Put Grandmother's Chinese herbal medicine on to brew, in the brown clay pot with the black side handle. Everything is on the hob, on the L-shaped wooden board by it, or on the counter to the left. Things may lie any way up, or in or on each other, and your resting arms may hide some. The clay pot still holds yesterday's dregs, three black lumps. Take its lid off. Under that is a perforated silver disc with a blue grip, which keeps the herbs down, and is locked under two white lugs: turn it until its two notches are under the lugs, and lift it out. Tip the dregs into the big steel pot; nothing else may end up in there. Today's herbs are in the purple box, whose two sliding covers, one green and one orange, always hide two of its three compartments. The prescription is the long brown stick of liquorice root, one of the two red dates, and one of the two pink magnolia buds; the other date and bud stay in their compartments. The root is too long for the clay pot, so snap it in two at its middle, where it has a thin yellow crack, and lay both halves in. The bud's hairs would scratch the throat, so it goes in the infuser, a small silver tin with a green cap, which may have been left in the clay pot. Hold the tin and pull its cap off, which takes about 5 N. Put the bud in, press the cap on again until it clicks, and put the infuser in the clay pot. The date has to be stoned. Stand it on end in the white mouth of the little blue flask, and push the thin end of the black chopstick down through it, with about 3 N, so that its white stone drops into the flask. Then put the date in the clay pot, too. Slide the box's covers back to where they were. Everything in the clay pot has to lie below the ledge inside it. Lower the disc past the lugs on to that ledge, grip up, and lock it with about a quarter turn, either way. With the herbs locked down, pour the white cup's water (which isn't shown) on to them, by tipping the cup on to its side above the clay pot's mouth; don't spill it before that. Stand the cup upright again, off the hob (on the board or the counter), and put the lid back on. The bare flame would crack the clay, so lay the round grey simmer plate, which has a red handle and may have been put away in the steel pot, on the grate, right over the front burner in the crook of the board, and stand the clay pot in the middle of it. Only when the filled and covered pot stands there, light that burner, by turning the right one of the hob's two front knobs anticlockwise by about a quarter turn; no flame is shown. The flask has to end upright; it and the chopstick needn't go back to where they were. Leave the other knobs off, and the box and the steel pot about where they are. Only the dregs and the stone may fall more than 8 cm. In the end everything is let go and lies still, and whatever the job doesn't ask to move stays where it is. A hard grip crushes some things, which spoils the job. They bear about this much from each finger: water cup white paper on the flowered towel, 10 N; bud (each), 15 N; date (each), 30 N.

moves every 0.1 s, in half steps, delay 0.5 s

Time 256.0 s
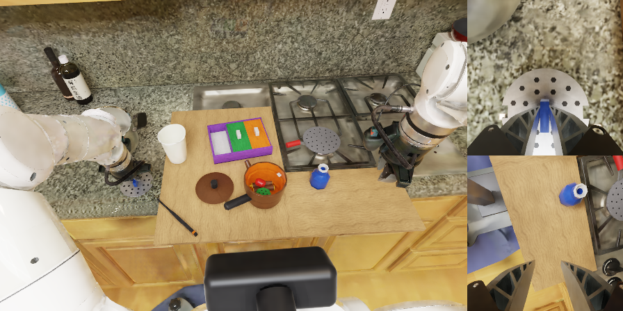C550 R578628347498599516521485597031e581535259 L416679381498596528600500505009e426556301

L506442498498506500493
L512426507502518500493
L518432507502530500492
L524440503500534500493
L526438506498536502493
L526438506498536502492
L526438508500536502493
L526440504500536502493
L526440504500536502492
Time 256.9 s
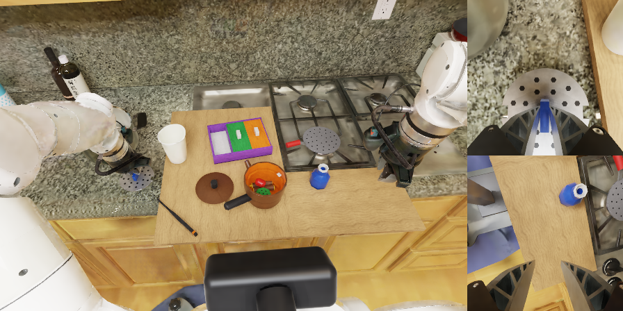C550 R578628347498599516521485597031e581535259 L420667380503597525599500488009e426552296

L526440506500536502493
L524440505500534502493
L526444504500534502493
L528446504500536504493
L536456502500536504493
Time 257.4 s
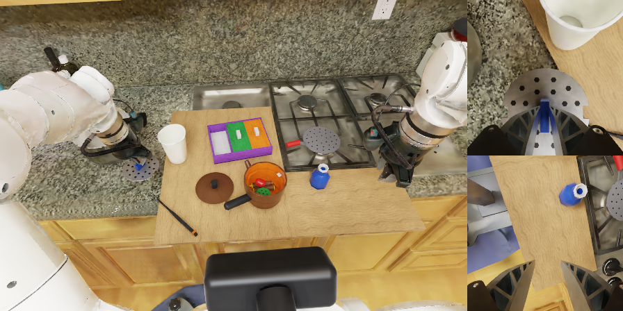C550 R578628347498599516521485597031e581535259 L427654379510598519589500455009e427549293

L540466502500536504493
L546478501500536504493
L552488499500536504493
L556494495500536504493
L556494497500536504493
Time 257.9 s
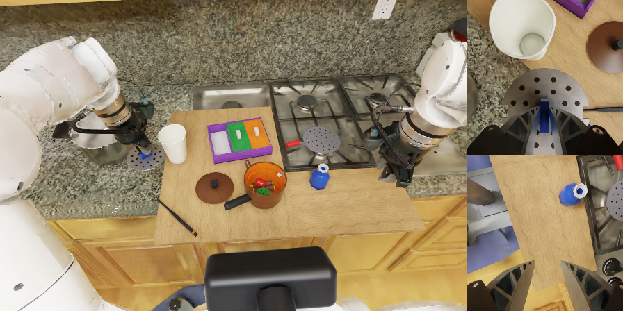C550 R578628347498599516521485597031e581535259 L435641378514598512569499428009e432547293

L558496495500536504493
L558498497500536504493
L558496495500538504493
L556496495500538504493
L558496497500536504493
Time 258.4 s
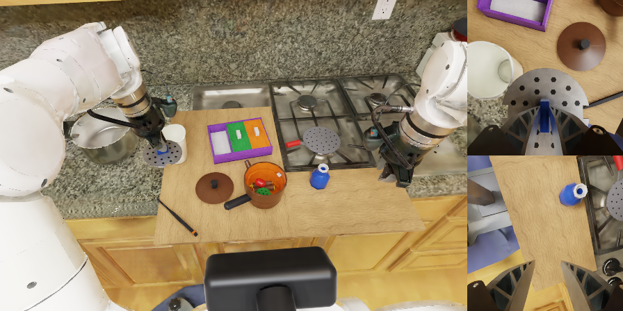C550 R578628347498599516521485597031e581535259 L448638377514599506542500409009e438546295

L558496497502536504493
L558496497502536504493
L558496495502536504493
L558498497502536504493
L558496497502536504493
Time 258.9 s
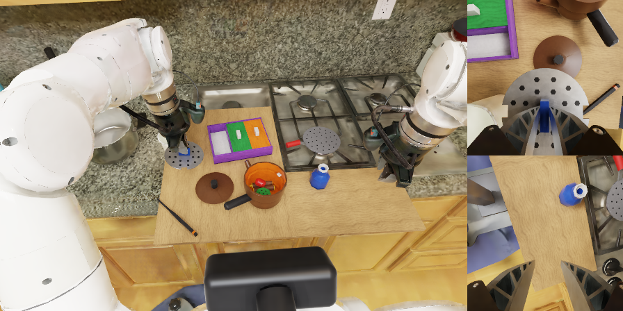C550 R578628347498599516521485597031e581535259 L463638375512599501508500400009e445546298

L558496497502536504493
L558496497502538504493
L558500497504538502493
L558504497504536502493
L556508497504536504493
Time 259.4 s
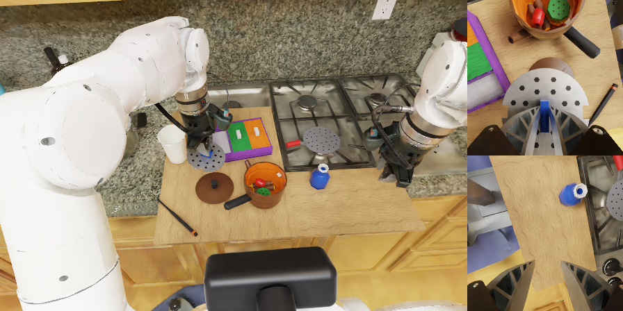C550 R578628347498599516521485597031e581535259 L479638373507600497472500404009e453547300

L558510497504536504493
L554512497504534502493
L544510499502528500493
L534508500502522500493
L520502503502512500493
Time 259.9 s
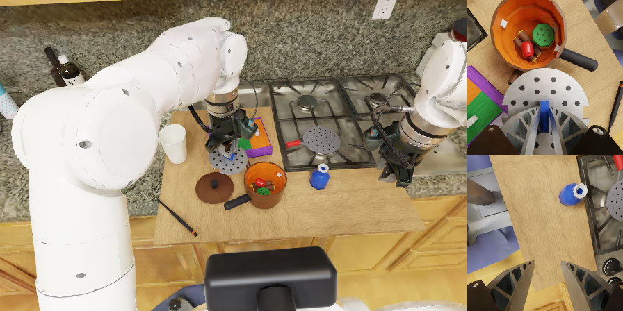C550 R578628347498599516521485597031e581535259 L493639371504600497444500417009e460549302

L518502503502510500493
L518502503504510502493
L520502501504510502493
L516500501502510500493
L514500503502510500493
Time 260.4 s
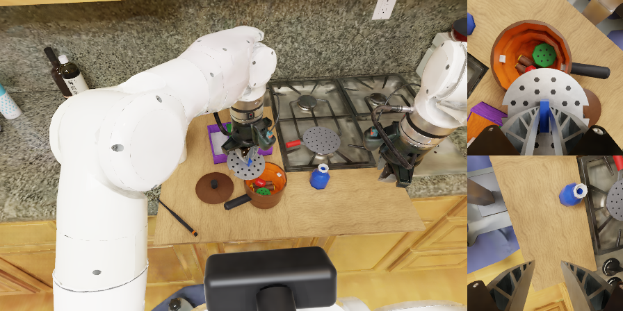C550 R578628347498599516521485597031e581535259 L503642370501600498425499434009e467551303

L516502503502510500493
L516502501502510500493
L510498503e496504506
L506496504e492502506
L504496504
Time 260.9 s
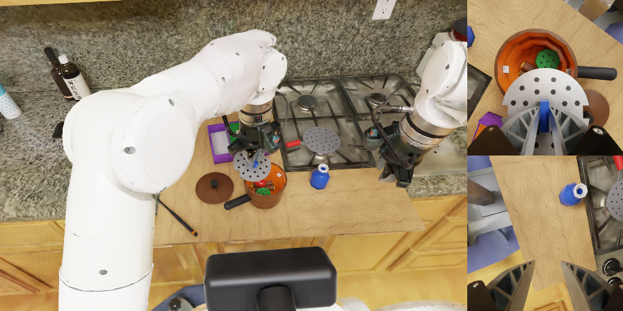C550 R578628347498599516521485597031e581535259 L507644370500600499419499441009e469552304

L502496504
L500496504
L500496504
L500496502
hold
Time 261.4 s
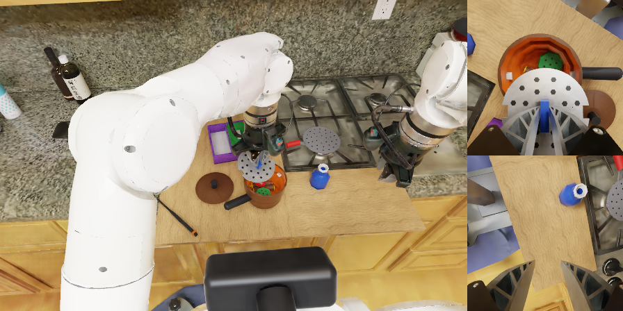C550 R578628347498599516521485597031e581535259 L510644370500600499416499446009e470552304

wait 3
L513504485
L528510470
L530516468500500498493
L524522473
L511528483
L507534490
L500532496490500495493e480524531
L496530498483500491493e469536544
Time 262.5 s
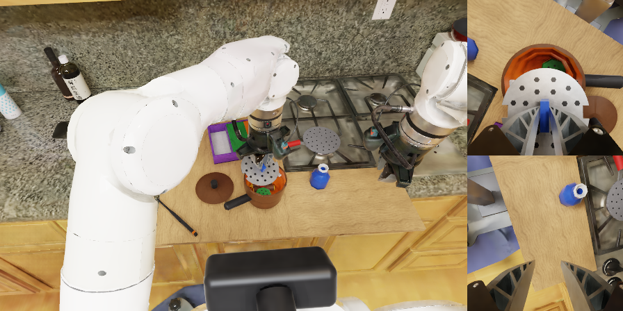C550 R578628347498599516521485597031e581535259 L513645367500600500416500445009e470551303

L502522500477498485493
L502516500473500482493
L500514502477500485493
L502516502483498487493
L502516500490498493493
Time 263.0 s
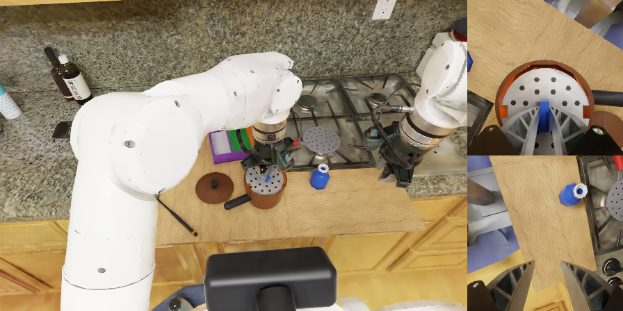C550 R578628347498599516521485597031e581535259 L515652364503600496416500445009e470553305

L502516500
L500514500
L500516500
L498512498
L498508498
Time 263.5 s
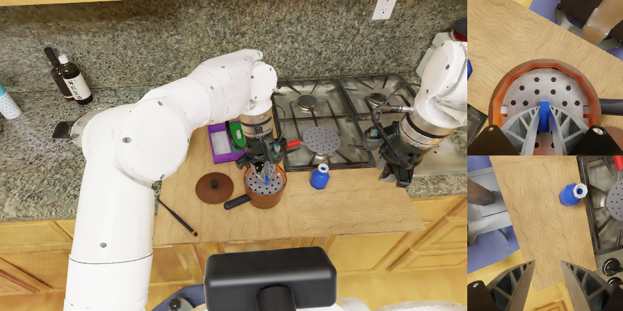C550 R578628347498599516521485597031e581535259 L515655364514597478417500445009e464564314

L498504500
hold
hold
L498504498
hold
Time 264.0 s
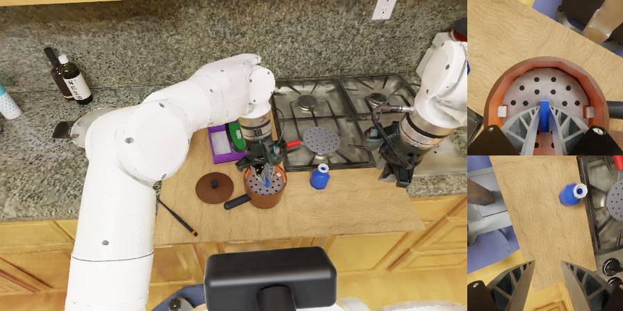C550 R578628347498599516521485597031e581535259 L516658364515596478417500445009e464566315

hold
L500502498498488498493
L500500496498474498493
L500500496500466500492
L498500496500464502493
L500500496500464500492
L498500498500462500493
L498500498500462500492
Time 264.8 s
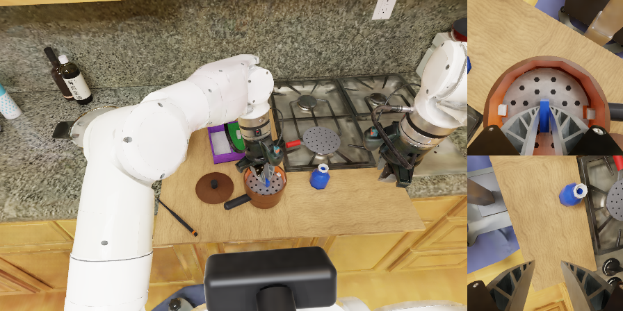C550 R578628347498599516521485597031e581535259 L516658364517596478420501439009e463565315

L498500498500464500493
L498500498500464500493
L500500498500462500493
L500500496500462500493
L500500496500462500493
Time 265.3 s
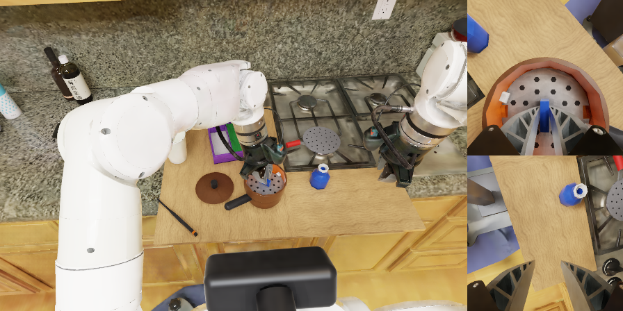C550 R578628347498599516521485597031e581535259 L516658364523596486446501416009e460559311

L500500498498464500493
L500500498500464500493
L500500496500462500493
L502500494500464500493
L502500496500464500493
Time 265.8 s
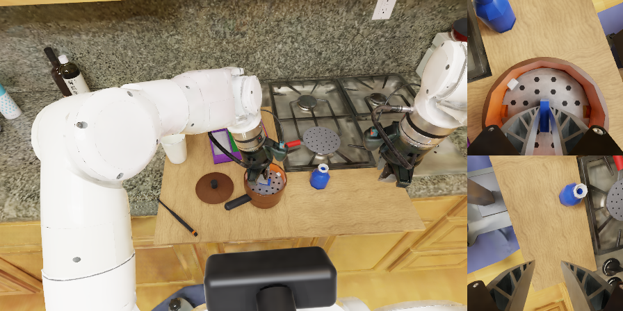C550 R578628347498599516521485597031e581535259 L516658364527596496482501402009e457553307

L502500496500464500493
L502500496500464500493
L502500496500464500493
L502500494500464500493
L502500494500464500493
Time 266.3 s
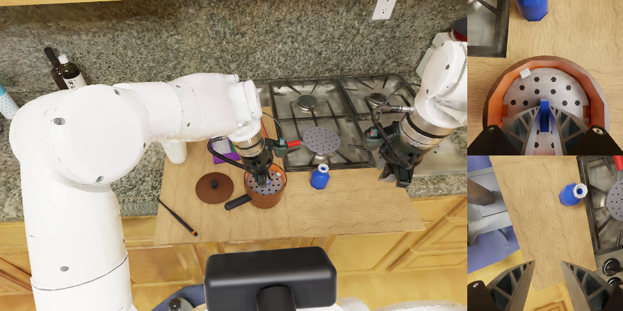C550 R578628347498599516521485597031e581535259 L516658365527596504514501401009e455550304

L504500494500480500493
L504500494
L502500496
L502500496
L502500496
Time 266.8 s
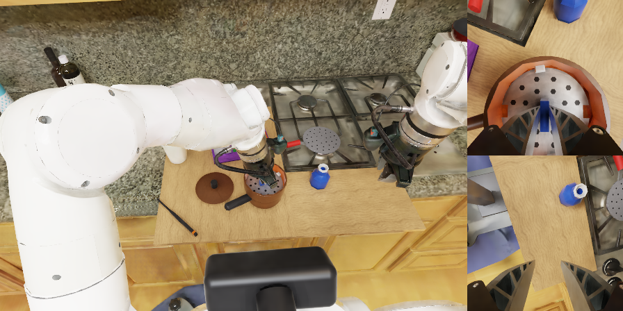C550 R578628347498599516521485597031e581535259 L515658365524596515550501414009e455548301

L502500496
hold
hold
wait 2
L500500500500500500519
L500500500500500500519
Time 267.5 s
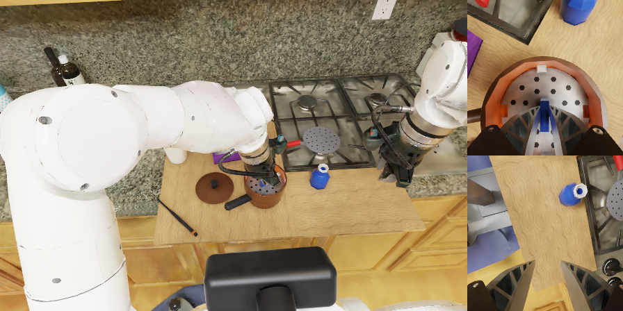C550 R578628347498599516521485597031e581535259 L516658364524596515552501415009e456547300

L500500500500500500513
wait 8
L498468502
L496436502500498498500
L473436516510492493500
L447458519517486489500
L451484507508488492500
L449492509508488492540
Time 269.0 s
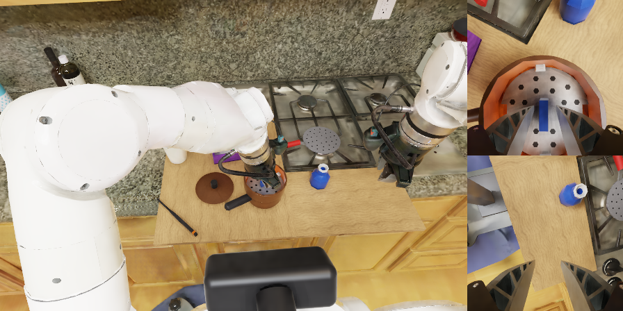C550 R578628347498599516521485597031e581535259 L516657364523596514552500414026e455546299

L439492516515484489540
L431492514515484489540
L433494510515484489526e430504468
L429494514517482489513
L437494510513484489500
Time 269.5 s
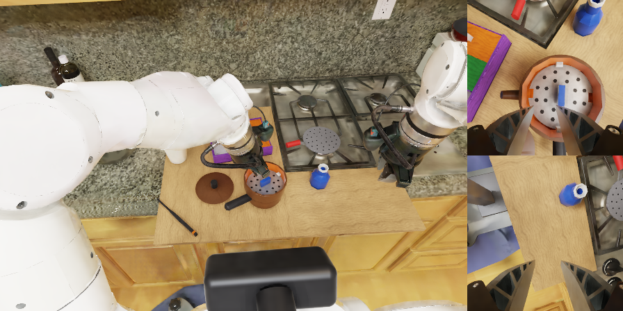C550 R578628347498599516521485597031e581535259 L507646367529592525559504419040e445542290

L435496512513484489500
L429498516517482487500
L433502510513484489500
L435508510513484489500
L431508516517482487500e436536472
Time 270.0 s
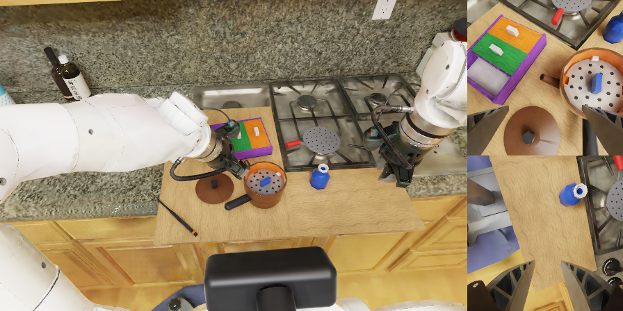C550 R578628347498599516521485597031e581535259 L492644371533585542570508429084e431542283

L435514508513484489500e439536476
L439516510513484487500
L433518514515482487500
L437522508513484489500
L437520508513484487500
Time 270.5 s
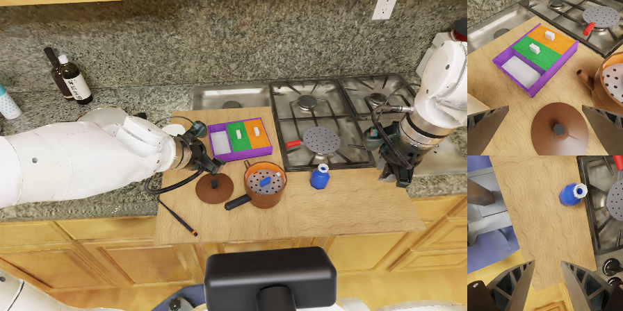C550 R578628347498599516521485597031e581535259 L474643376535572560581509442084e416547275

L435520510515482487500
L439522510513484489500
L466516502504492494500
L470514502504492494500
L470510506506492494500
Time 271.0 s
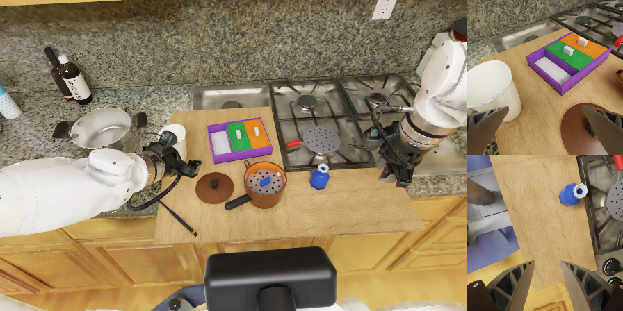C550 R578628347498599516521485597031e581535259 L460646380533560573589506454084e405555270

L468514504504492494500
L474510504504494496500
L478510503504494496500
L482510501504494496500
L482510501
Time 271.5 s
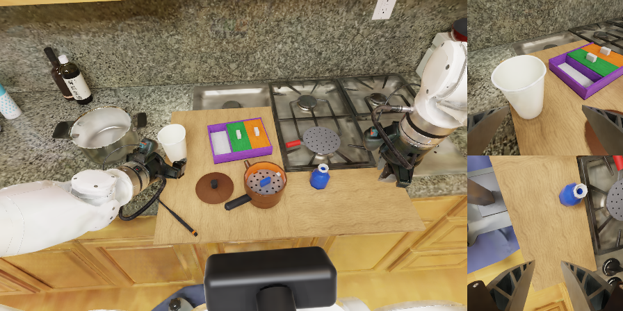C550 R578628347498599516521485597031e581535259 L449649382530550582593503464084e399562268

L484510501502496498500
L484508501
L488510499500498498500
L494504500e492510496
L498504498
